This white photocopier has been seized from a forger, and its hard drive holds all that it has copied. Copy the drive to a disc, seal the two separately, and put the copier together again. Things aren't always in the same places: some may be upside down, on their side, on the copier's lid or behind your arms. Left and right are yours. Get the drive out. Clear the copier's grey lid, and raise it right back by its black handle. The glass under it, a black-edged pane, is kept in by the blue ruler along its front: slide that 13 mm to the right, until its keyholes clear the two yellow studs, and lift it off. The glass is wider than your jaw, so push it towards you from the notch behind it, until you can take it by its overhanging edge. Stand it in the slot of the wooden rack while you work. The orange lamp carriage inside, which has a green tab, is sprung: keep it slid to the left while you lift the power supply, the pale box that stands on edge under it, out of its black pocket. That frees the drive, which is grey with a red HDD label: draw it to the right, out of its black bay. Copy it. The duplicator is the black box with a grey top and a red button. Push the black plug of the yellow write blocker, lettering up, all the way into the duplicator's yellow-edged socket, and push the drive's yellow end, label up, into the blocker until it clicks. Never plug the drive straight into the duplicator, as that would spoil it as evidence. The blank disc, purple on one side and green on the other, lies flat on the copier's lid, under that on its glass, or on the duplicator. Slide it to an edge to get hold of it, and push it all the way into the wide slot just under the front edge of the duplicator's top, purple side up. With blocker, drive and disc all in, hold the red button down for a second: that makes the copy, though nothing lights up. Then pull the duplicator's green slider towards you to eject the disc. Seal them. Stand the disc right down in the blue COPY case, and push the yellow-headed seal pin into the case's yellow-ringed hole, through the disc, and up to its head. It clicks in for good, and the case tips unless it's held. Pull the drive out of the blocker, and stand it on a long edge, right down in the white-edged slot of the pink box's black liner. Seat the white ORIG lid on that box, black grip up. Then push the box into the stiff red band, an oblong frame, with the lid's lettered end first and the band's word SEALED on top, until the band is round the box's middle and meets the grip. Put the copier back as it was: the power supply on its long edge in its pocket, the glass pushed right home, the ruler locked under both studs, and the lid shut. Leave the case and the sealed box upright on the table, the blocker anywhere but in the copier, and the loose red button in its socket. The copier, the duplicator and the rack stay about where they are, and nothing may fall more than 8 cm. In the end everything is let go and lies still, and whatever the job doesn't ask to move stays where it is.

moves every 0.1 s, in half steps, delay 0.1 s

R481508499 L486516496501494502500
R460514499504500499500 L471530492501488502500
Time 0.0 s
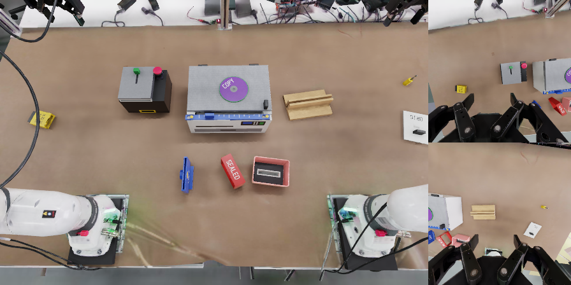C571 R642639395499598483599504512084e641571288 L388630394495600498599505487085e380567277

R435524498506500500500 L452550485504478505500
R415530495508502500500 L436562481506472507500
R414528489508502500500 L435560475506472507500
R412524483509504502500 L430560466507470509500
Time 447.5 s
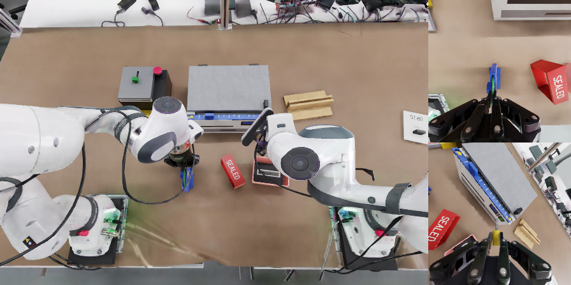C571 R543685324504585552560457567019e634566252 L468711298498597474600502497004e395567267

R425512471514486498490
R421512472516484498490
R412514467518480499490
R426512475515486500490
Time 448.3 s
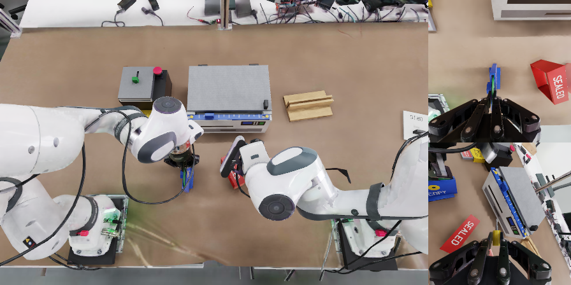C571 R524690312494578562543446572019e622568262 L468711298498597474600502497004e395567267

R401536460523474502490
R404538463523474502490
R407542466525472501490
R407548466528470503490
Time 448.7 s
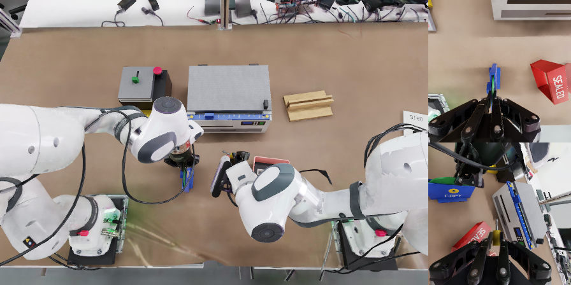C571 R513695305486572568531438572019e613571268 L468711298498597474600502497004e395567267

R420542473524474504490
R421548472526474505490
R420552475530472504490
R431544482526476505490
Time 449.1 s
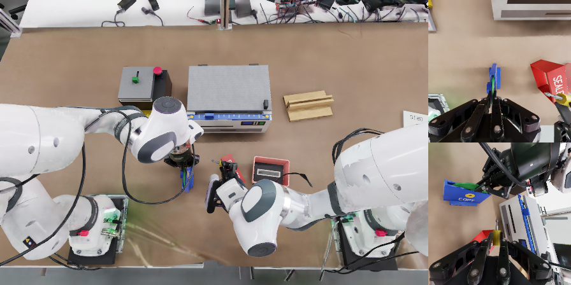C571 R504702300476564573518429568019e602577274 L468711298498597474600502497004e395567267

R434552481526476505490
R438552486529476506490
R445548489527476507490
R451546489525478507490e436556510
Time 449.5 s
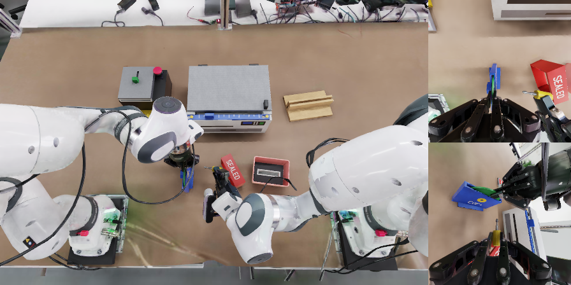C571 R497709297468556577508421561019e593584276 L468711298498597474600502497004e395567267

R456538490521482509490e446550507
R459530493519484509490
R461524494515486510490
R465514495513488511490
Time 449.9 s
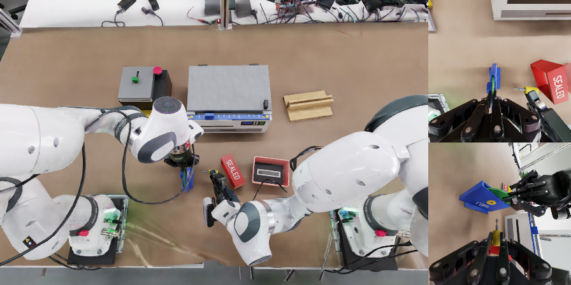C571 R494716295462549578502416554019e586590278 L468711298498597474600502497004e395567267

R470510496512490511490
R469508494512490511490
R469508494513490511490
R469512494513490511490
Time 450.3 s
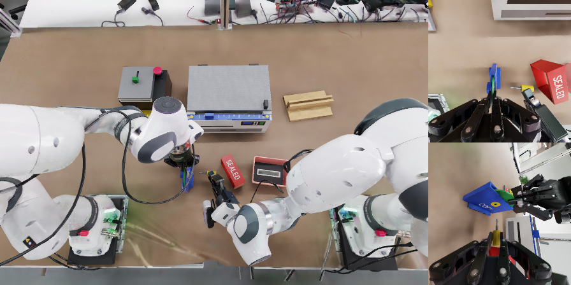C571 R492718295459546578500414551019e583593278 L468711298498597474600502497004e395567267

R471510494512490511490
R476508494507492510490
R478502496505494511490
R479496498505496511490
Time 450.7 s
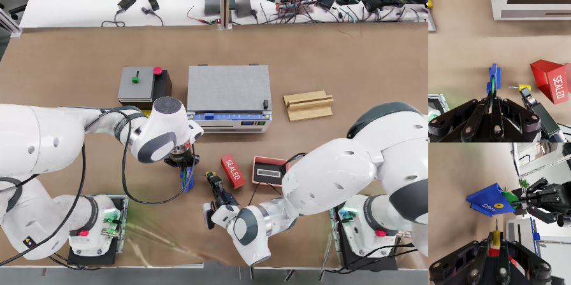C571 R491721294457544579498412548019e581595278 L468711298498597474600502497004e395567267

R479494500506496513490
R479494500505496511490
R483498499505496509490
R489500497502498506490
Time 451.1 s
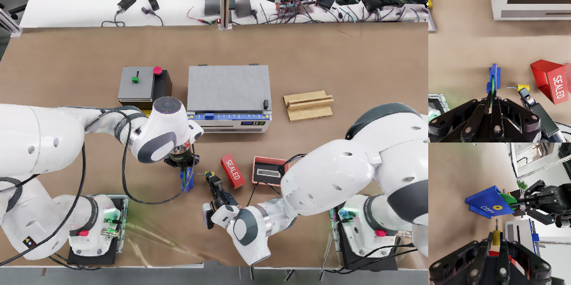C571 R489720294455542579500412547019e580595277 L468711298498597474600502497004e395567267

R493500498
hold
hold
hold
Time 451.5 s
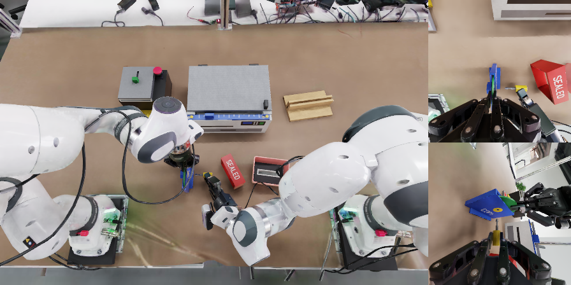C571 R488720294453540579502411546019e580596277 L468711298498597474600502497004e395567267

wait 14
R494498502
R486498502500498500490
R480498502
R477498500
R475502501
R473504499501496498490
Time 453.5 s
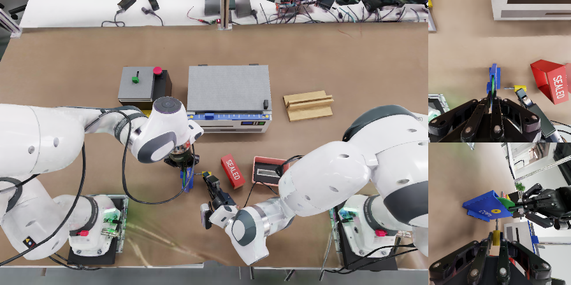C571 R487719295453540579503411546019e580596277 L468711298498597474600502497004e395567267

R471506500
R473510499501496496490
R477512500501496496490
R481514499501496496490
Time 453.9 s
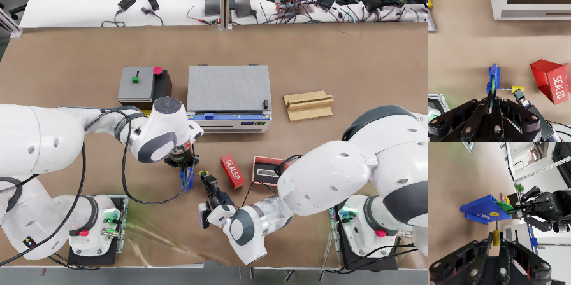C571 R484718295452539579503411546019e579596277 L468711298498597474600502497004e395567267

R485514498501496496490
R487514498500498494490
R489512497
R489512497
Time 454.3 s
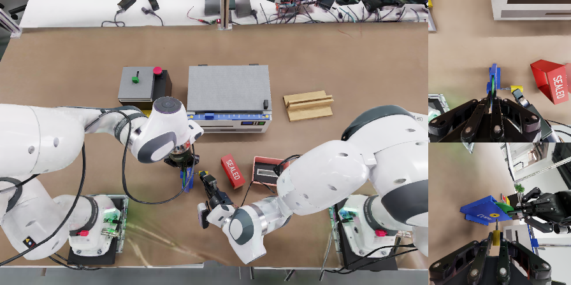C571 R484718295452539578503411546019e579597277 L468711298498597474600502497004e395567267

R491510498
R494510500
R498506499
hold
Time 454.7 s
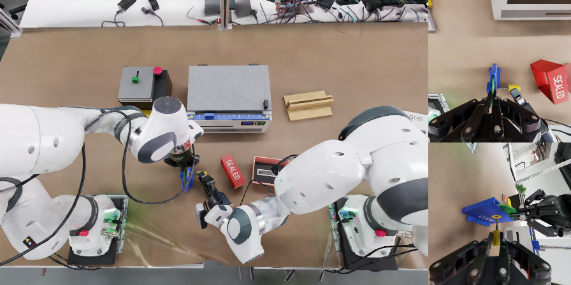C571 R482720295452540578501411546019e578598278 L468711298498597474600502497004e395567267

hold
R502496499
R502496499
R502496499
R502496499
R502496499
R502496499
R502496499
R502496499
R502496499
R502496499
R502496499
R502496501
R502496501
R502496501
R502494501
R502494501
R502494501
R502496501
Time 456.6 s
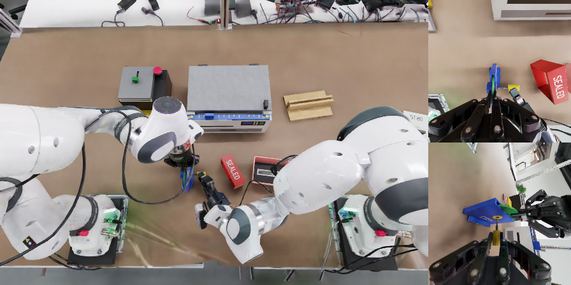C571 R482720295452540578500411546019e578598278 L468711298498597474600502497004e395567267

R504498501
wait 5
R494500500
R484500501
R471500500
R459500501
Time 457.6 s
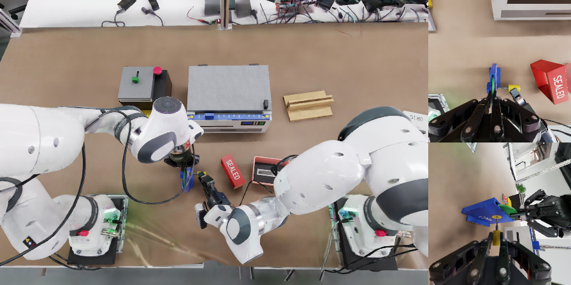C571 R482719295452540578501411546019e578598277 L468711298498597474600502497004e395567267

R449504502
R442508502
R444508501
R437510504 L505500503
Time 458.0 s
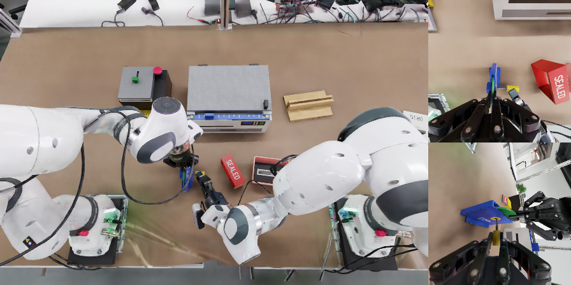C571 R480719295453540578500411546019e578598277 L467711297497597475600502497004e394567266

R433510505 L507500502
R428510504 L511500503
R428510504 L513500502
R426510504 L520500503
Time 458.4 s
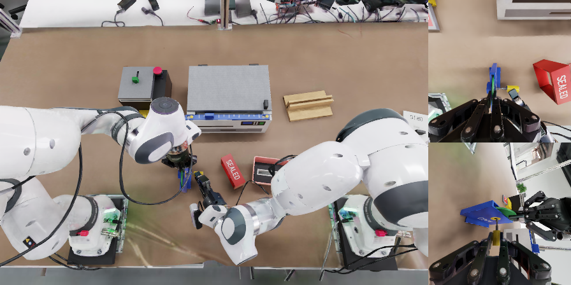C571 R478719295454541579499411546019e577599277 L465711297497597474600502497004e393566266

R423510505 L526500503
R421510506499496504490 L532500503
R419510507499496504490 L534500503
R421510506500496506490 L537500504
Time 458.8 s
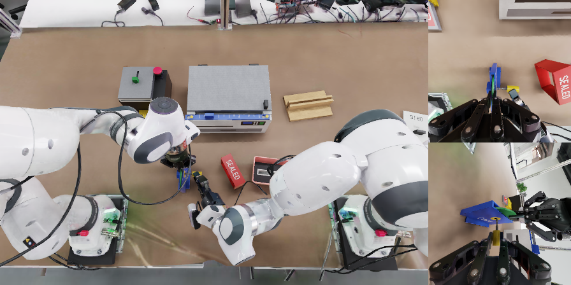C571 R477718295454541579499411546019e577600277 L464711297496597474600503497004e393566266

R423510505500494506490 L538500504
R424510505502494506490 L540500503
R424510505502494506490 L540500503
R424510505502494506490 L540500503
R424510505499494504490 L540500503
R424510505499494504490 L540500503
R424510505500494506490 L540500503
R440510502500494506490 L532500503
R454510501500494506490 L526500503
R457510502500494506490 L525500501
R466510499500494506490 L520500503
R475510499500494506490 L515500502
R480510497500494506490 L511500501
R487508498500494506490 L509500502
R487508498500494506490 L509500502
R493508496500494506490 L506500500
R499508496500494506490 L504500501
R505508496500494506490 L502500501
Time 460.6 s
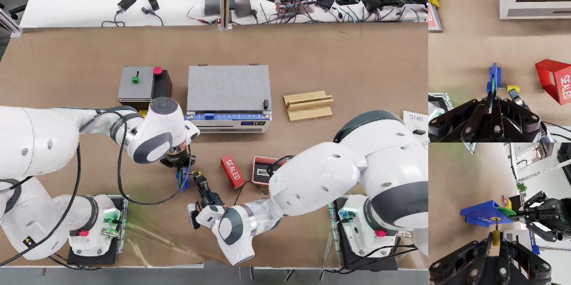C571 R477719295454541579499411546019e577600276 L464711297496597474600504497004e393566265

R503506497500494508490
R499502498500496508490
R496498499500496508490
R492496502500496508490
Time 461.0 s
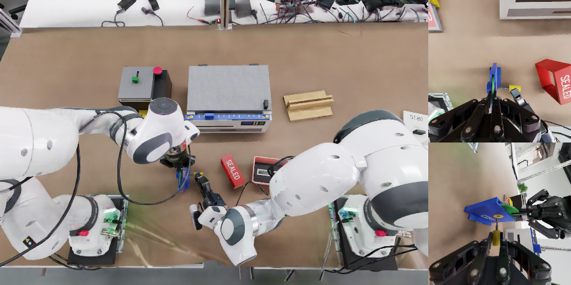C571 R479720294454542578498411546019e577600276 L464711297496597475600503497004e393566265

R492496502500496508490
R492496502500496508490
R496498501500498506490
R499500504
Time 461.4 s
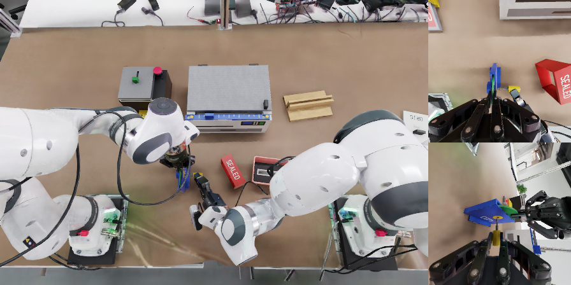C571 R478720294452541578500411546019e577600277 L464711297496597475600503497004e393566265

hold
hold
hold
hold
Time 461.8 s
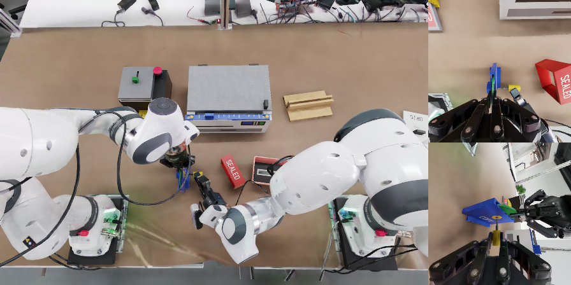C571 R478719294451540578501411546019e577600277 L464711297496597475600503497004e393566265

R499502496
hold
hold
hold
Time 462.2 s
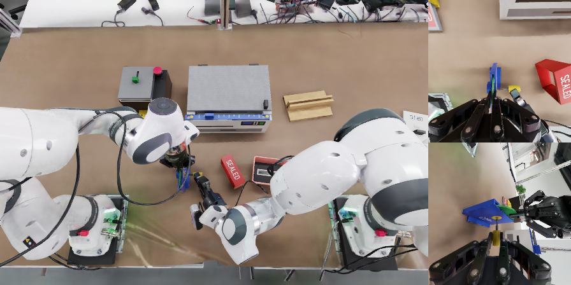C571 R478719294451540578501411546019e577600277 L464711297496597475600503497004e393566265

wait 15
R497502503
R497504505
R495504505
R495504505
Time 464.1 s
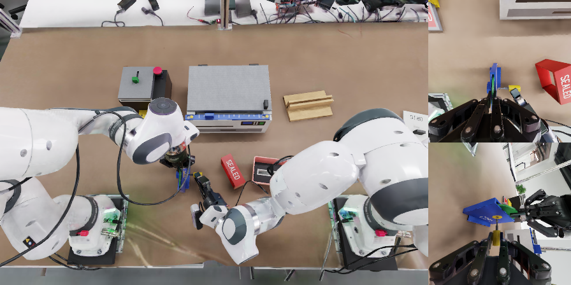C571 R478720294452540578501411546019e577600278 L464711297496597475600503497004e393566265

R490504503
R488502501
R486502502
R484500501
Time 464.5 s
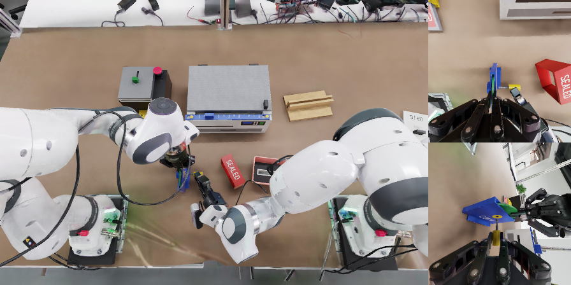C571 R478720295452540578501411546019e577600278 L464711297496597475600503497004e393566265

R484500501
R482500501
R485500500
R487502499
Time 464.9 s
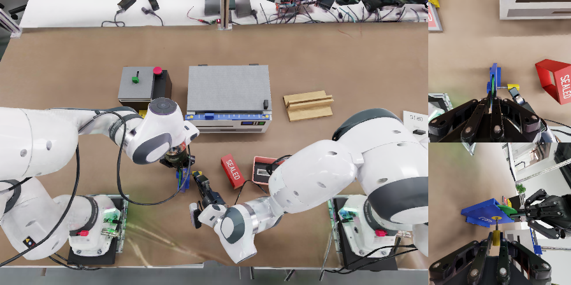C571 R477720295452540578502411546019e576601278 L464711297496597475600503497004e393566265

R489502499
R491502498
R491502498
R491502498
R493502498
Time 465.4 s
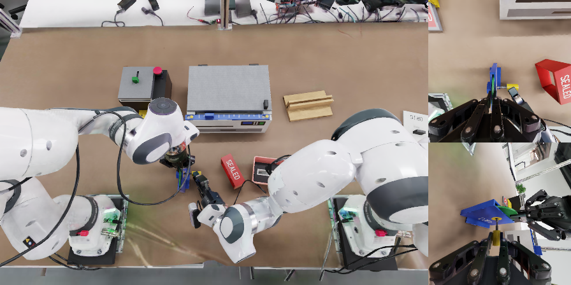C571 R476720295452540578501411546019e576601278 L464711297496597475600503497004e393566265

R493500498
R493500498
R493500498
R493500498
R493500498
hold
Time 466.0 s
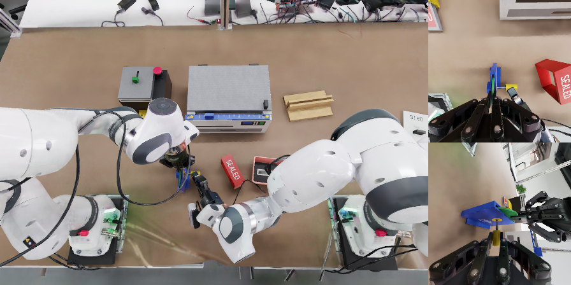C571 R475720295452540578501411546019e576601278 L464711297496597475600503497004e392566265

hold
R506500500
R506500500
R506500500
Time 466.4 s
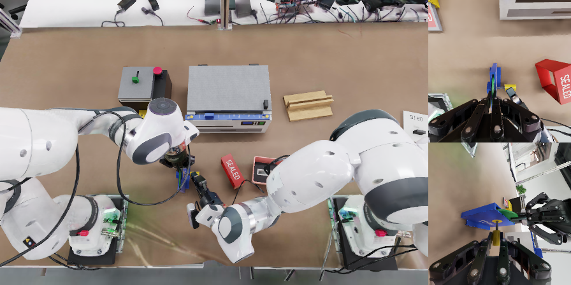C571 R475720295451540578501411546019e576602278 L464711297496597475600503497004e392566265

R506500500
R506500500
R506500500
R506500500
R506500500
R506500500
R506500500
R506500500
R494500502
R482500501
R471500502
R459500503
R459500501
R455502502 L507500502
R455502502 L511500501
R455502502 L513500501
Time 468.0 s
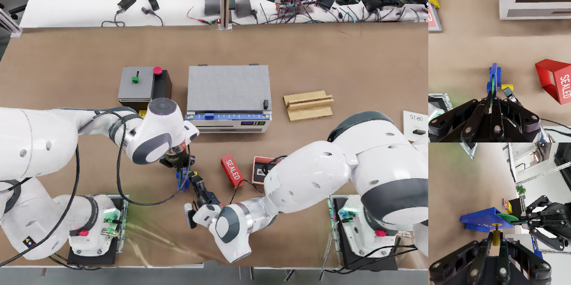C571 R472720295451540578501411546019e575603278 L464711297496597475600503497004e392566265

R461500503 L513500501
R461500503 L515500502
R459500503 L519500501
R453500503 L521500500
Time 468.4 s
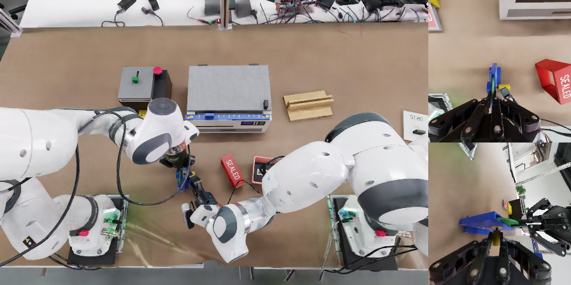C571 R470720295451540578501411546019e574604278 L464711297496597475600503497004e392566265

R451502504 L523500500
R451502504 L523500500
R453500503 L523500500
R455500504 L523500500
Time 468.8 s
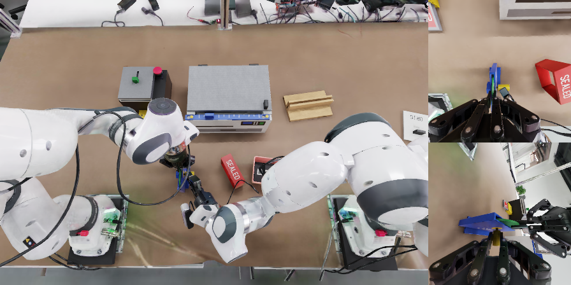C571 R470720295451540578501411546019e574604278 L464711297496597475600503497004e392566265

R455500504 L523500500
R457500504 L523500500
R459500503 L523500500
R459500503 L523500500
